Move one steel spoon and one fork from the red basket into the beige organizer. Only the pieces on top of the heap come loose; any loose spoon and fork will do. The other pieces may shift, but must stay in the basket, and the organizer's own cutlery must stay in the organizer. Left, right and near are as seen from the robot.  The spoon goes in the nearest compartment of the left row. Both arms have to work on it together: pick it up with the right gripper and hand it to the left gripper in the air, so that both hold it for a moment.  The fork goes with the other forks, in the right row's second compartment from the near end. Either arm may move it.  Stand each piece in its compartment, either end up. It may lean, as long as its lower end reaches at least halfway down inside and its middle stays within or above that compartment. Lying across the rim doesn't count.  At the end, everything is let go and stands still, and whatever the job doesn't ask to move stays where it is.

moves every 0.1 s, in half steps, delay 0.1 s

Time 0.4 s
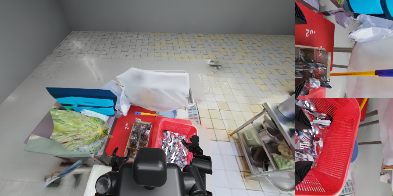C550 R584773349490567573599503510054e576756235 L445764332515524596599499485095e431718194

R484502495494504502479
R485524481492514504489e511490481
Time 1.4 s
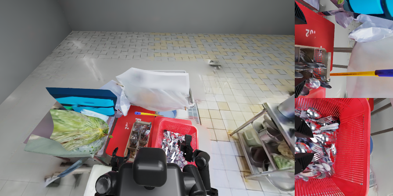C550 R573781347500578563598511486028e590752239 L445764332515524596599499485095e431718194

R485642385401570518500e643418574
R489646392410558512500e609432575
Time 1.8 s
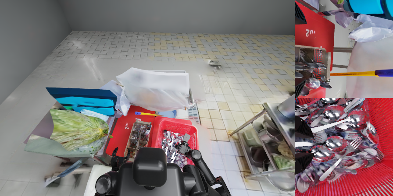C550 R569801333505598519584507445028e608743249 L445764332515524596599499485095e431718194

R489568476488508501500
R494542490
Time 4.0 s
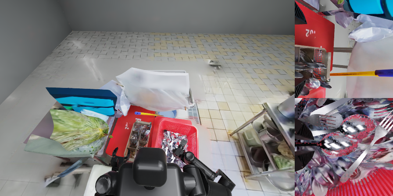C550 R565819324505600507579500439020e615737257 L445764332515524596599499485095e431718194

R498512496e507494514
R498510498e509492516
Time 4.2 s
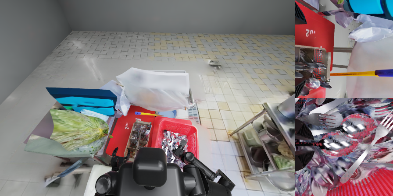C550 R565820324505600507579500439020e615737257 L445764332515524596599499485095e431718194

R500508500
R498510500
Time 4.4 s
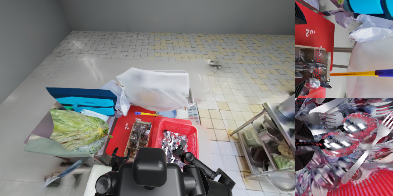C550 R565821324505600507579500439020e616736259 L445764332515524596599499485095e431718194

R500510500
R500508500
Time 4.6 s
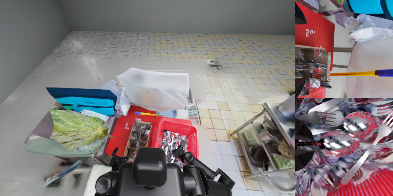C550 R565822324505600507579500439020e616736259 L445764332515524596599499485095e431718194

R498508500e505496512
R498510500e505496514
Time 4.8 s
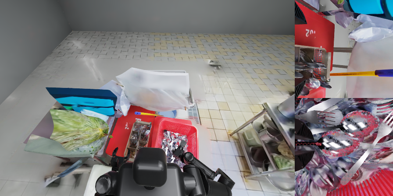C550 R565823324505600507579500439020e616736259 L445764332515524596599499485095e431718194

R500500500
R500500500
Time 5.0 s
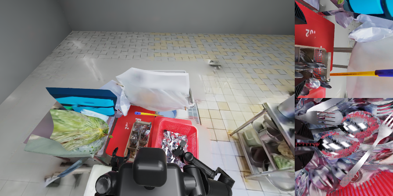C550 R565823324505600507579500439020e616735260 L445764332515524596599499485095e431718194

hold
hold
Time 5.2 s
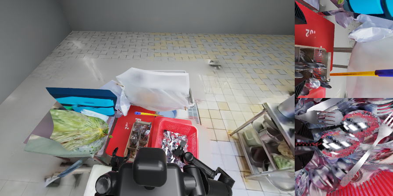C550 R565823324505600507579500439020e616735260 L445764332515524596599499485095e431718194

R500500500500500500480
R500498500500500500480
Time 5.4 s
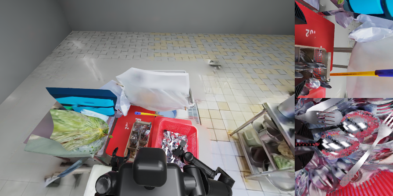C550 R565823324505600507579500439017e616735260 L445764332515524596599499485095e431718194

R500498500500500500487
R500500498500500500491
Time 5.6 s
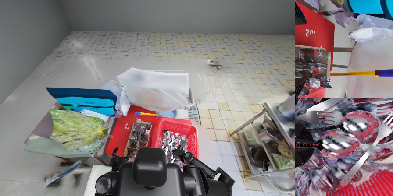C550 R565823324505600507579500439009e616735260 L445764332515524596599499485095e431718194

R500486498500500500491
R500470500500500500491
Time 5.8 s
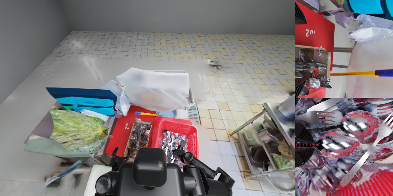C550 R565823324505600507579500439009e617735260 L445764332515524596599499485095e431718194

R500438504
R500412504
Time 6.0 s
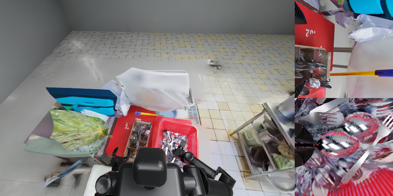C550 R565819324505600506579500439009e618733260 L445764332515524596599499485095e431718194

R498402506e533450517
R498404504e533446521
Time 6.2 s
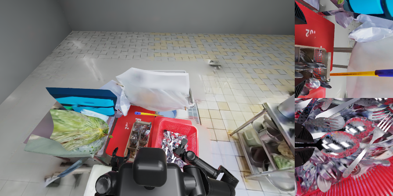C550 R565810324505600506579500439009e620729261 L445764332515524596599499485095e431718194

R500444504
R498480504
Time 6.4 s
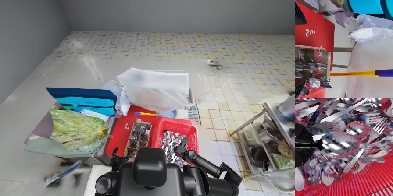C550 R565802324505600506579500439009e623725263 L445764332515524596599499485095e431718194

hold
hold
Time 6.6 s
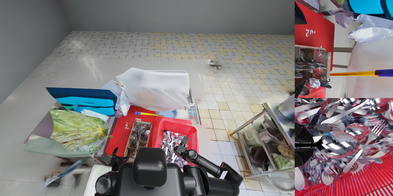C550 R565801324505600507579500439009e624724263 L445764332515524596599499485095e431718194

R496476502504494500491 L504492498498502496460
R492454502506490502491 L506486494496504492460
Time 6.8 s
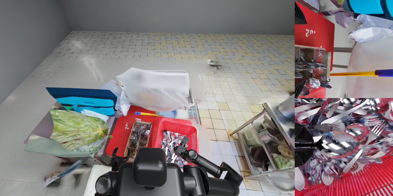C550 R565800324505600507580500439009e624723263 L445764332515525596599498485093e431717193

R480422505514478503491 L510478490491510486460e434466503
R470400505520470503491 L510474490489512482469e414456508
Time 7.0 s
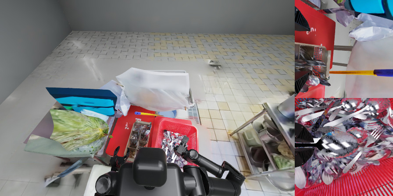C550 R564795324504599510582503443009e626720264 L445762331518526595598493484067e429715193

R454388506526460503491e529412523 L514472489489516480485
R442388507530454505491e525410525 L512472489487514477493
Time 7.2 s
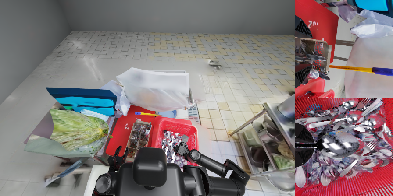C550 R560784325501598518588507454009e629712265 L447760330524528593597485479049e421711194

R432402505530452505491 L512474489487516477500e439458515
R426414507530452505491 L512474491487516479500e433460519
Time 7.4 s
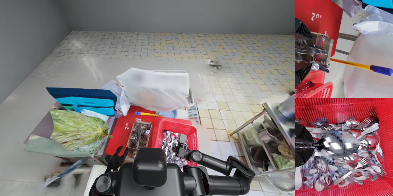C550 R554774325496596528595513470009e631705268 L448757329531530590594475476045e416708195

R416428510530452507491 L514478491487516479500
R412436512532452507491 L514476491487516477500
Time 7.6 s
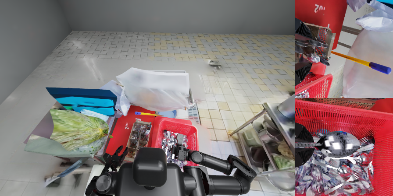C550 R546766326489593536598516488009e631705269 L449755328539531587590465472045e410704196

R408450512530452507491 L512478493487516477500
R404460510530452507491 L512478495487516479500
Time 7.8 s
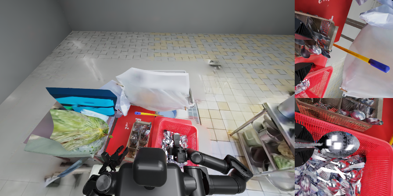C550 R537760327480588543598519508009e629711271 L451752328547531583584455469045e406702198

R400472510530454507491 L516478495487516479500e445474532
R398480509530454507491 L516478497487516479500e444476537
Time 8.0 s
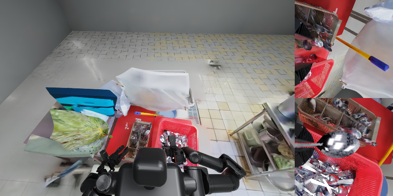C550 R528757328470582549595519526009e625720275 L453750327554531579578447467045e402700200

R394490509528452507491 L518484497485516477500
R392496509528452505491 L520484501487516477500
